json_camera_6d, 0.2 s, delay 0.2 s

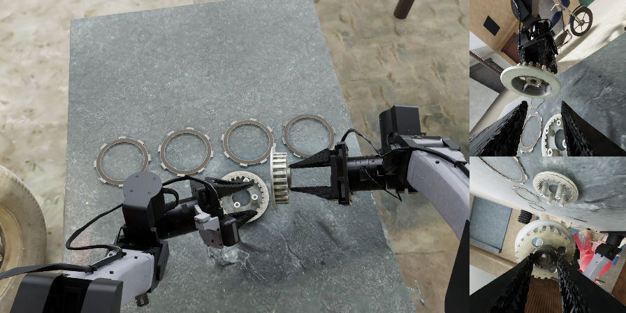R 106 37 726, -95 8 31, 3 99 -16, 37. L 23 74 725, 94 -22 26, 16 96 25, 50. Camera 808, 0 -45 -89
{"right": {"position": [0.106, 0.037, 0.726], "rotation": [0.323, 0.146, 0.935, 0.027, 0.986, -0.164], "gripper": 0.037}, "left": {"position": [0.023, 0.074, 0.725], "rotation": [0.304, 0.191, -0.933, 0.156, 0.957, 0.247], "gripper": 0.050}}

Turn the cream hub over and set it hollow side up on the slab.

{"right": {"position": [0.103, 0.030, 0.714], "rotation": [0.267, 0.143, 0.953, 0.013, 0.988, -0.152], "gripper": 0.022}, "left": {"position": [0.028, 0.081, 0.721], "rotation": [0.275, 0.217, -0.937, 0.133, 0.956, 0.261], "gripper": 0.050}}
